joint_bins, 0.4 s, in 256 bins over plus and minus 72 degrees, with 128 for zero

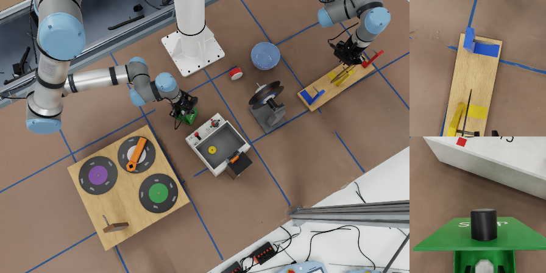R joints 20 -82 118 -75 98 47, 297 -224 45, 12 7 -99, 50 -86 0, 33. L joints -66 -105 -113 -73 -127 44, 522 493 241, 1 8 -100, -97 -24 -3, 17. Camera 787 -377 1445, -22 13 -97, 50 86 0

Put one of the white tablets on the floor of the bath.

128 128 128 128 128 128 0 153 133 114 110 149 57 55
